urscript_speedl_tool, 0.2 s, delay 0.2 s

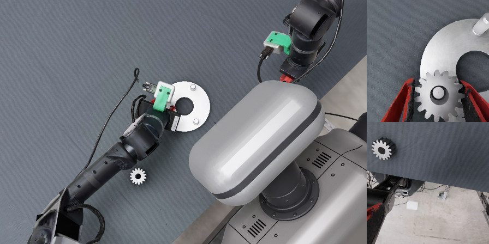R 272 1031 293, 12 98 -16, 58 6 81, 96. L -51 1171 242, 19 83 53, 94 0 -34, 42. Camera 1207, 0 99 17, 100 0 0

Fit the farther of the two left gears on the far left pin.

speedl(in_tool([0.000, 0.000, 0.000, 0.00, 0.00, 0.00]), a=5) # right
rq_move(0) # right
speedl(in_tool([-0.006, 0.002, 0.006, 0.00, 0.00, 0.00]), a=5) # left
rq_move(255) # left
